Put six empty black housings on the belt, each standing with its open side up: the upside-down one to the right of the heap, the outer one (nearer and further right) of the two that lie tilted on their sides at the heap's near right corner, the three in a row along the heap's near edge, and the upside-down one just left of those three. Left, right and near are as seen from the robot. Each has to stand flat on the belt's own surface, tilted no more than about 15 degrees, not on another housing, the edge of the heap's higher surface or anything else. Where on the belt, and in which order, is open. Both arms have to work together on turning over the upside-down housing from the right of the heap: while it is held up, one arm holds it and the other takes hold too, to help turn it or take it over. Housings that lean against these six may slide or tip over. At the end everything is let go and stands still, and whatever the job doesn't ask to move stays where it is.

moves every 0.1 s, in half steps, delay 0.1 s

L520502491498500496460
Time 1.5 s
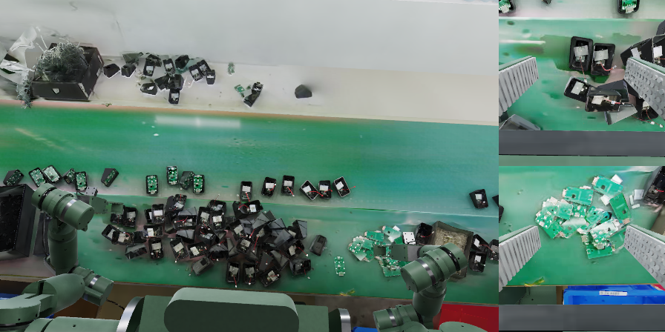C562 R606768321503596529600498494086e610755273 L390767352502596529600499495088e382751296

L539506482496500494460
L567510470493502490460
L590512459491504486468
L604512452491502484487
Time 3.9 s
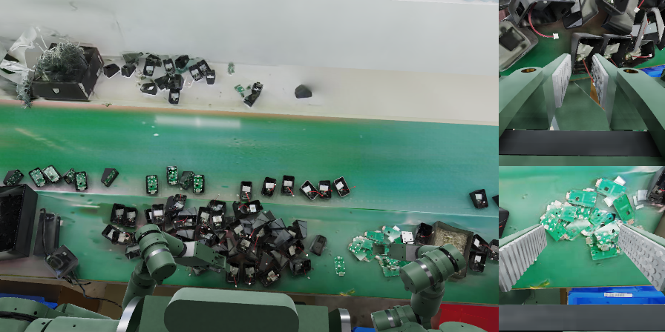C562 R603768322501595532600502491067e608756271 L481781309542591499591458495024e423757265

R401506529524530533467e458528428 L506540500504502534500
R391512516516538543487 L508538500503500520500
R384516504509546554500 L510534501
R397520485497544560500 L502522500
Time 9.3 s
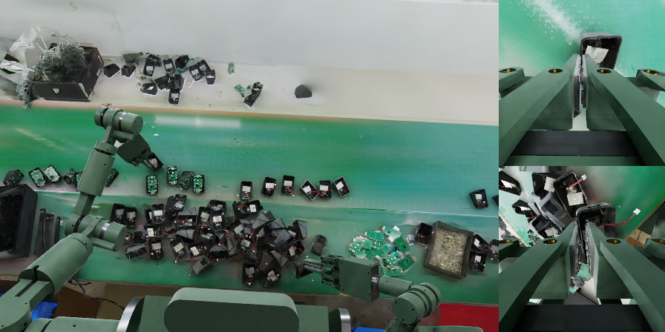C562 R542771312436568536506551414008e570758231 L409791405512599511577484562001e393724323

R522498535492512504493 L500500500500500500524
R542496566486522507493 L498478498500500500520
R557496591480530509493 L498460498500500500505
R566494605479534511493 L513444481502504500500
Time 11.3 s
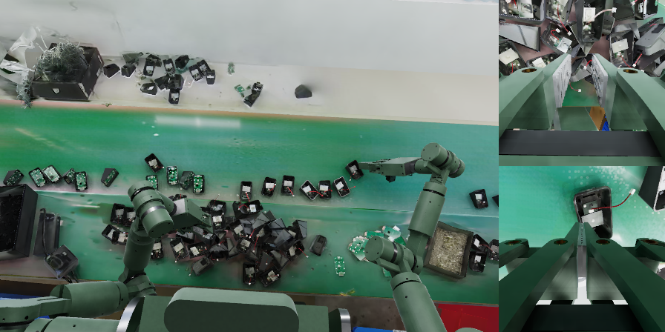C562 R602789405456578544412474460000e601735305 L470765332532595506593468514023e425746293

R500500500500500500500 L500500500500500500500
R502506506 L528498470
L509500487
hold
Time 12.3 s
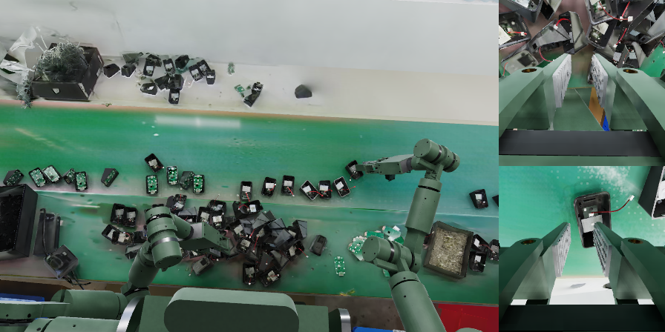C562 R601788403464585539412483455033e599733306 L483769317536593503593464503023e425750284

R483488489490484466518 L537552448500514498500
R483492489490484468510e487484511 L520542469500510500500
R486514499495490482500e500494502 L509522485
R491536511 L500506496
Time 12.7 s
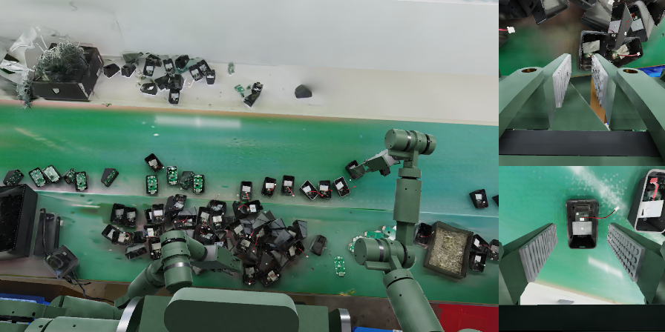C562 R598786401480594529416500446057e595730308 L491779307539592500592461494023e421755277

R493540510
R492536508
R496522504 Le511500483
R498508500 Le513500481
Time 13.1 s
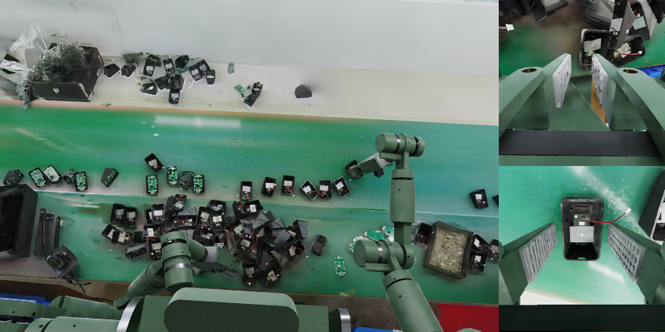C562 R597794403481594529416500445057e595731308 L491779307538592500592462494023e421755276

R498502500498500500460
R500500500498500500460
R500498502500502500460
R500500500500502500461e512504495
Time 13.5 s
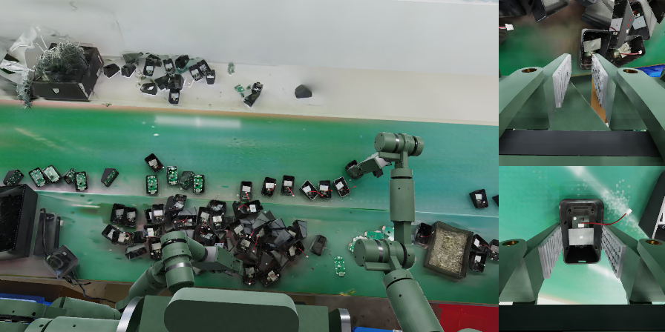C562 R596794403481594528416500445040e595730308 L491779307539592500592462494023e422755275

R504486498500500500461e516500499
R512472497500500500461
R512460499
R514456497 Le507500488
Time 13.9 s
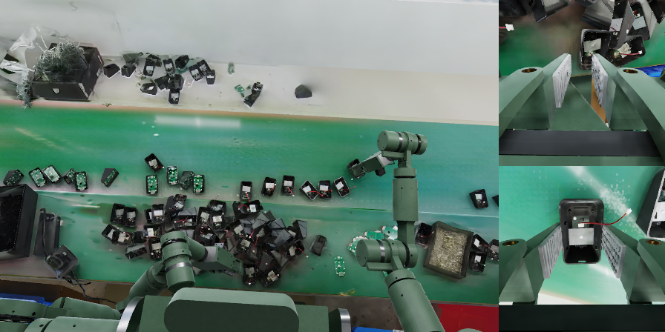C562 R598790403481594528416500445040e597730308 L491779307539592500592462494023e422755274

R514490497 Le509500487
R514526497
R512534495
R508530498
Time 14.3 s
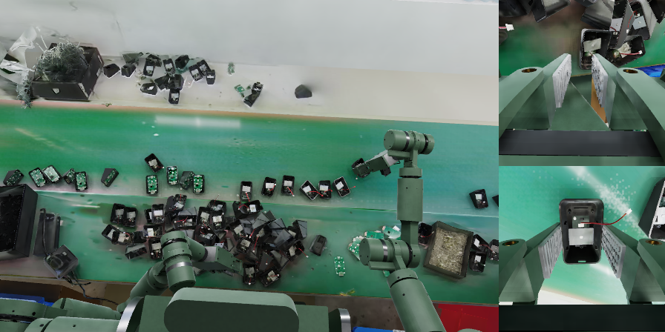C562 R601790402481594529416500445040e598730308 L491779307539592500592462494023e423755273

R504516498
Re512504495
Re512502495
hold
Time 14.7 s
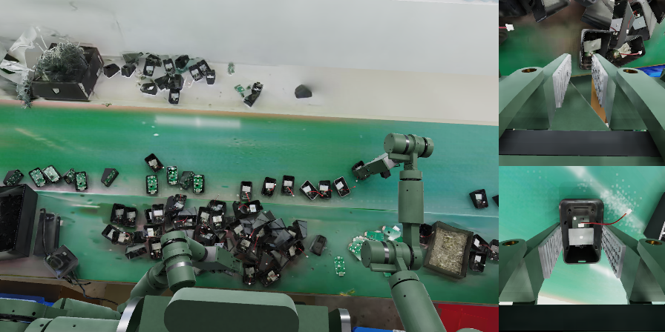C562 R602793402481594528416500445040e600731307 L491779307539592500592462494023e423755273

hold
hold
R498500500500500500519 L518504497497502510535
R498498500500500500519 L536506494495506520535
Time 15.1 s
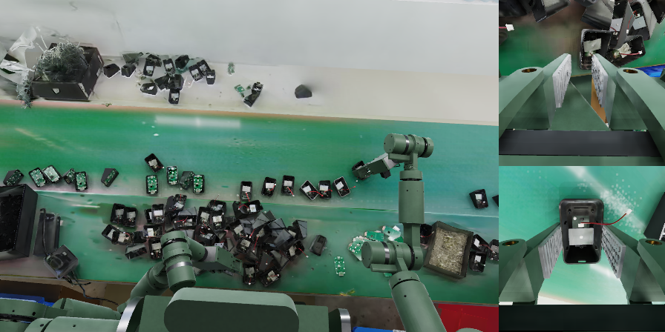C562 R602793402481594528416500445040e600731307 L492780307537593499593463494028e424755273

R502478498500500500518 L538528496497506514525
R504458494500500500508 L536556496498504508507
R489454473500480496496 L522554495
R473456451499462490495 L510542497
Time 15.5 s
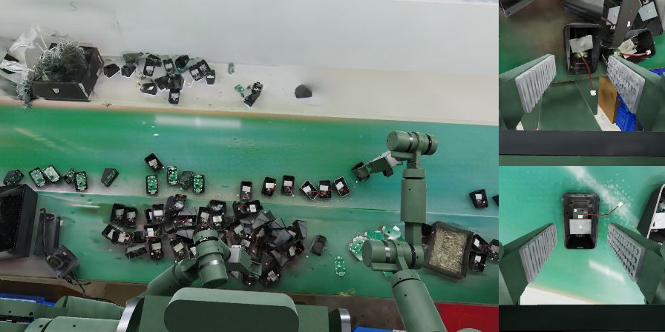C562 R602787400481594527418500442057e600731307 L500787306528596496596472491057e429752276

R456474434501444486500 L504524498
R444492423499428486500e499526478 L500508498
R442496419499426484500e497524478 L500502500500500500460
R443496415499426482500 L500502500500500500460
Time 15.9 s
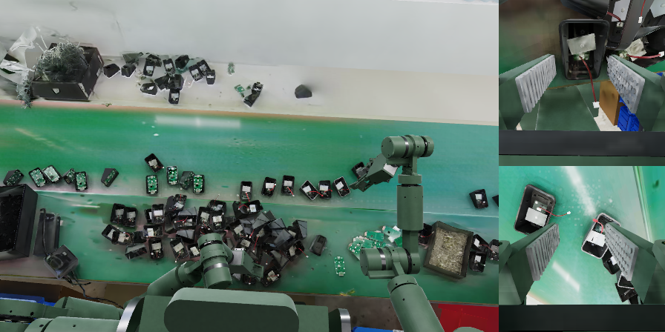C562 R593782387479596519447506415051e600733305 L501792305527596496596472491057e428753275

R439498413499424484500 L500500500500500500460
R439496415499424484500 L500500500500500500460
R439496415499424484500 L484486501500500500460
R439498415499424484500 L470470502500500500460
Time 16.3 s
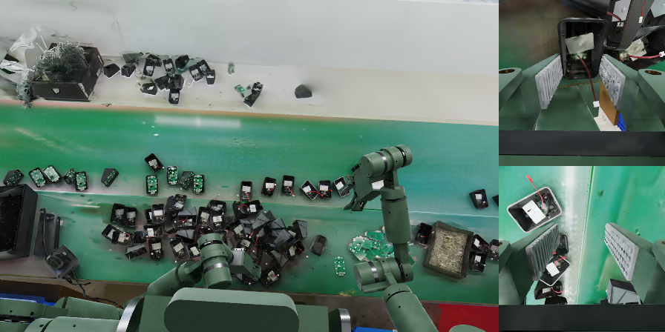C562 R579781365486599506513508401051e596739300 L500791305527596496596473491041e428753275

R439498415499426484500 L476446503500500492490
R439496415499424484500 L480426503499500484490
R448496427499434484500 L492434500499498482490
R455498436499444488500 L502446500499498482490
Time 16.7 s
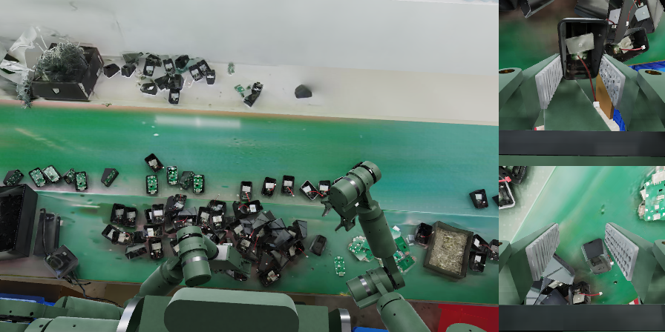C562 R566780346497600500566502425051e591743295 L495779306534594496593465492041e428752275

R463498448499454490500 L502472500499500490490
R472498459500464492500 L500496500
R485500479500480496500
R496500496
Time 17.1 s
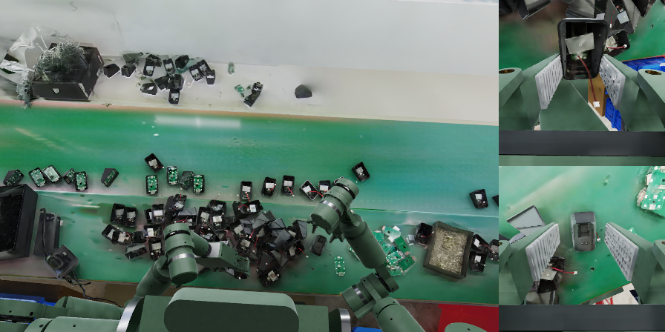C562 R559780336504600500586497449051e587744293 L495774306540592496591460492041e429752275

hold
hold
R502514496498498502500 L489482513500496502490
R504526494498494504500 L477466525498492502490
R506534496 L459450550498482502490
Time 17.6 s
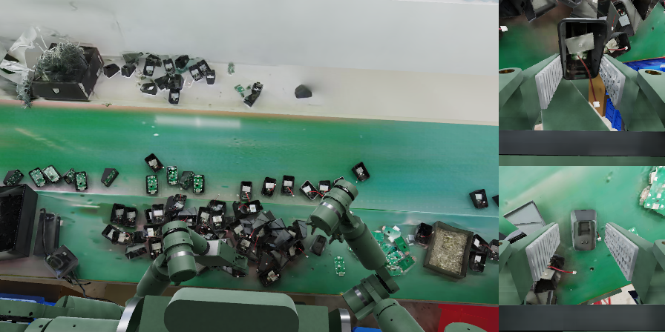C562 R559782336503600500587497451051e588745292 L493772307539592496592461494041e430750277

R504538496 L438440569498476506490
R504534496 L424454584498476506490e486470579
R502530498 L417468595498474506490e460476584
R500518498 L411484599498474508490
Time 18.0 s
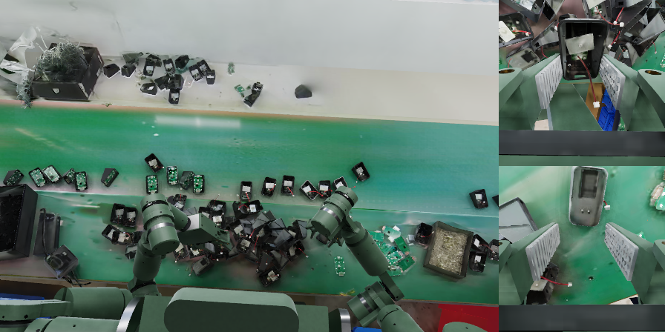C562 R559789335502600500587498452051e591748288 L478762323535594500593465511041e431744289

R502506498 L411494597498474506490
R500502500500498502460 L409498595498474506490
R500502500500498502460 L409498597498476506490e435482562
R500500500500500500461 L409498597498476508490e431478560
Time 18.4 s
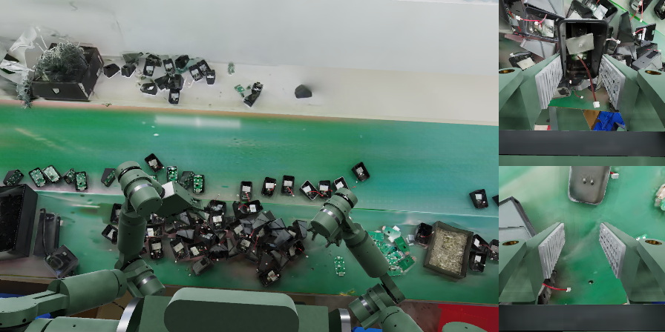C562 R560791335502600500588498452030e592749287 L458760344530595505591470530041e422740302

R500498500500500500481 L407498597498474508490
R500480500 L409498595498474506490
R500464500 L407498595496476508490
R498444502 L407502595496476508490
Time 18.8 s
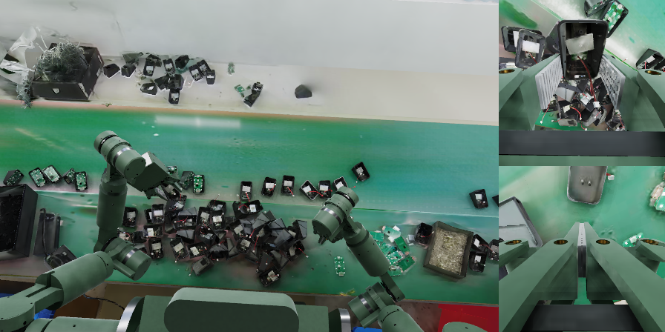C562 R560788335502600499588498452000e591747289 L438761366523597508585476547041e408734314

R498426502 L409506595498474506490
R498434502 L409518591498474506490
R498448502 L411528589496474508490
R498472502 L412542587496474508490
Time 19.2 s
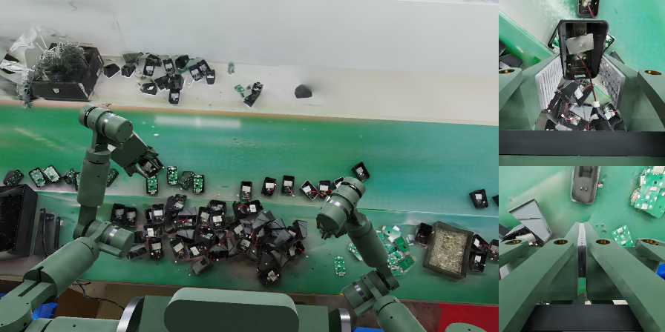C562 R560776335502600499588498452000e587743294 L420763384518598510576480562041e397727321

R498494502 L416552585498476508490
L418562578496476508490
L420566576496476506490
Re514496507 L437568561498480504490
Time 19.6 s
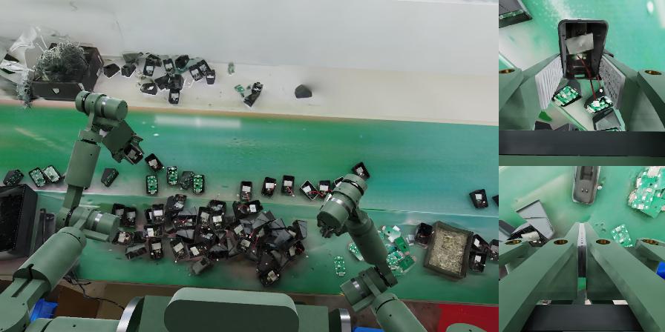C562 R560772335502600500588498452000e586741296 L400777406509599510562486577041e389717327

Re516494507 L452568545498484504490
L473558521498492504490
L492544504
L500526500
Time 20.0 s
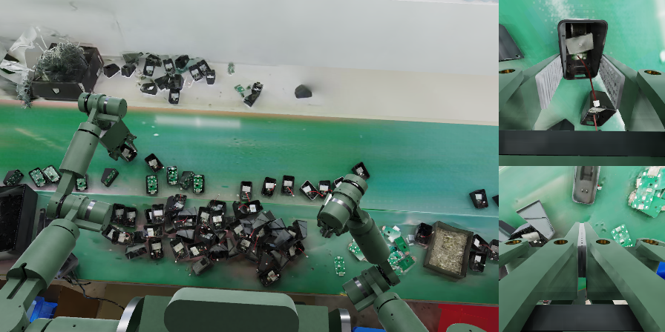C562 R560772335501600500588499452000e587741297 L391791414505599510555489583040e386709330

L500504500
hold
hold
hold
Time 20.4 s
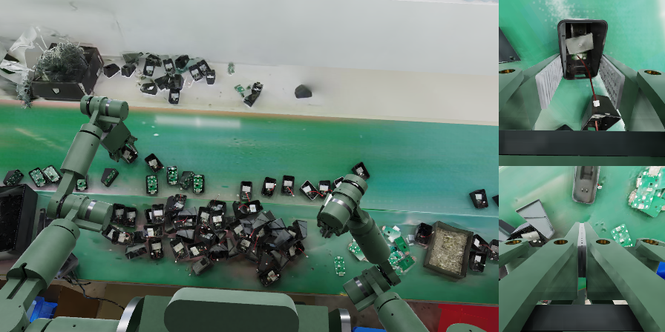C562 R560772335501600500588499452000e588741297 L391793414505599510555489583040e387709331

hold
R511508517500506500540 L500500500500500500519
R524516533500510502540 L500500500500500500519
R545526556498516504540 L500478498500500500518
R560536575498524504531 L500458498500500500508
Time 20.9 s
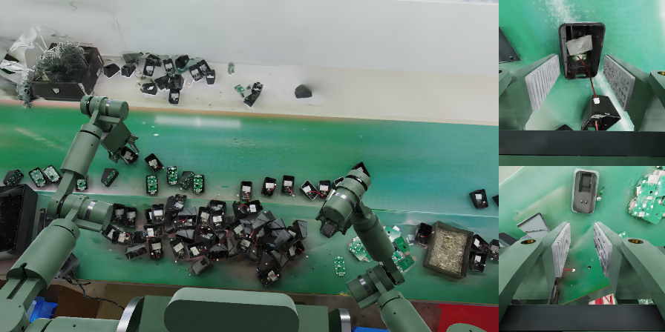C562 R563775341500600499585500447033e591741297 L391792414505599510555489583053e386709330

R543548552498518502518 L521446489499500488500
R521556523500508500510 L543436476501502478500
R510550507 L570444462502506466500
R502540500 L594454453502508454500
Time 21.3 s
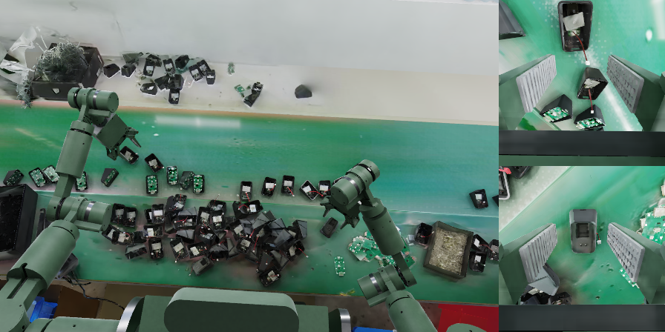C562 R570784350498600499578501438057e598741297 L396781411514599510555484582057e386711330

R500522498 L601456449501508450500
R502508498 L603454448501508450500
R500504500500500500460 L603452448501508450500
R500502500500500500460 L605450446501508450500
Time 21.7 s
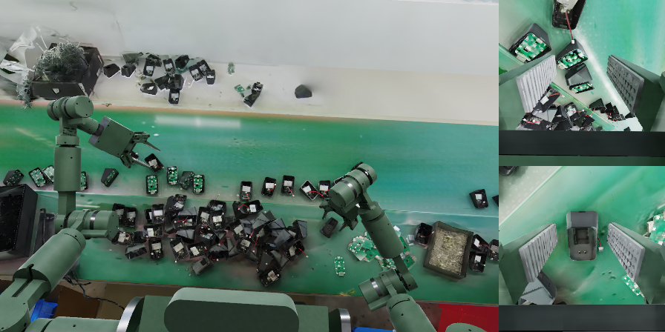C562 R571790350498600499578501438051e599743295 L421768398554584508549461578057e389723323

R500500498498498500460 L605452446501508450500
R500500500498498500468 L603452446501508450500
R500480500500500500468 L603452444501508452500
R500462500500500500468 L605450444501508450500
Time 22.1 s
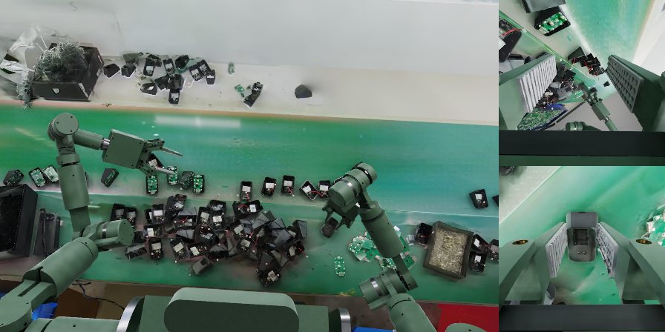C562 R571789350499600499579500438033e599742296 L445757386583556505535443574057e398732317

R498442502 L603450446501510450500
R498428500 L601452447501510452500
R498436502 L588458453500506458500
R498446502 L574464460500506462500
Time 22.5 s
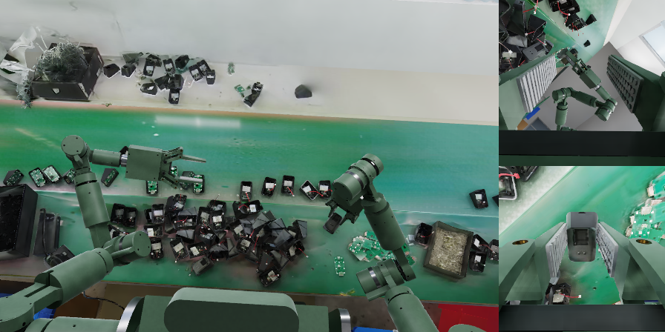C562 R571778350499600498578500438033e597738300 L465746376597525499518432571057e409737309

R498472502 L560470467500506470500
R498494502 L551476471501504476500
L527488485501502486500
L506498496
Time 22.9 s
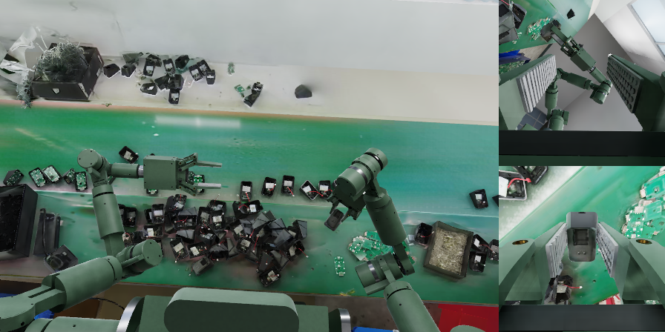C562 R571771350499600499579500438033e596735303 L480739368600500495503429570057e418739303

hold
hold
R478492505499502514490
R456484510499502528490
R433474516500504542490
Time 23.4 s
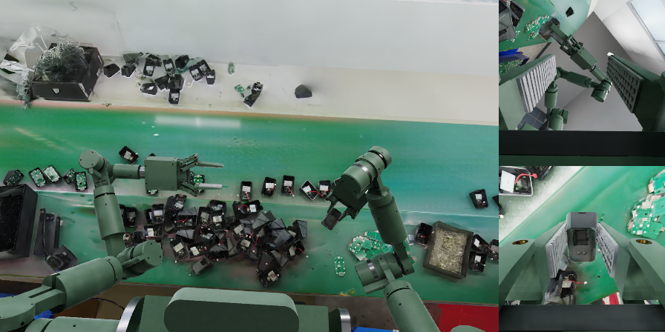C562 R569770351494600498578504438033e596735304 L480739368600499495503429570057e419739302

R415466521499504552490
R397456523497506564490
R381450528498506574490
R379450528498506576490
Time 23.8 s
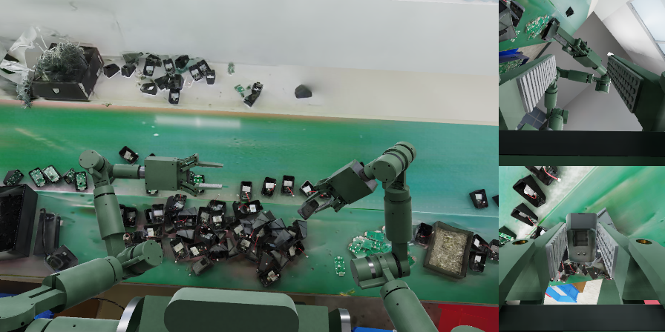C562 R546761356448585499565539434033e593737302 L480739368600499495503429570057e419739302

R379448526496506576490
R379448526496506576490
R381448526496506576490
R397456521496506566490
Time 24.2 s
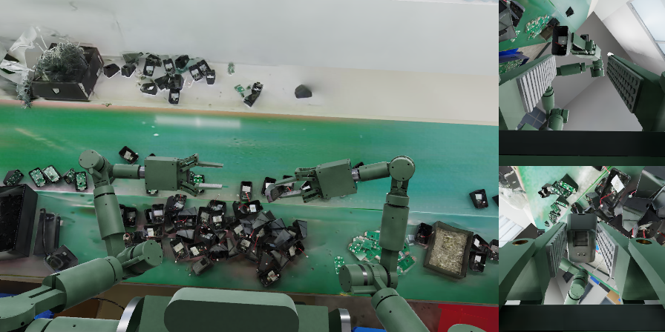C562 R519749363408540502528567431033e585743295 L480739368600499495503429570057e419739302

R411464519497504556490
R433472514498502544490
R450478509498502532490
R474488505499502516490
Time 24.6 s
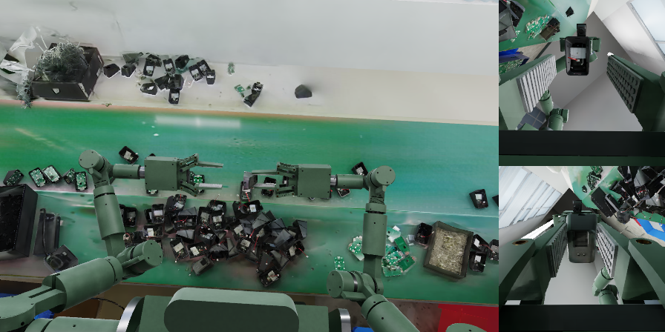C562 R502742367400504504500571429033e577746291 L480739368600499495503429570057e419739302

R494498500
hold
hold
L518500497
L536498496498502502500
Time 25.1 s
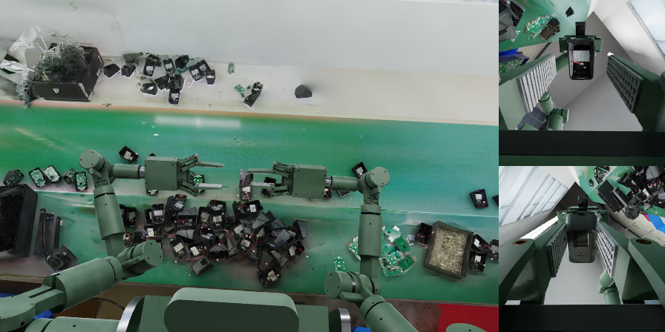C562 R499740368400497505494570429033e575746290 L480739368600499495503429570057e419739302

L546498496
L550498495
L542498496
L534498496
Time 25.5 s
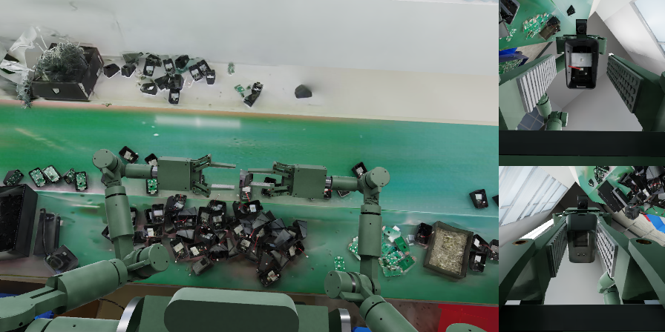C562 R499740368400497505494570429033e575746290 L490739367600500494504430571057e424738301

L520500497e493512490
L508500500e484516493
L502504498500500502460
L500502500500500502460
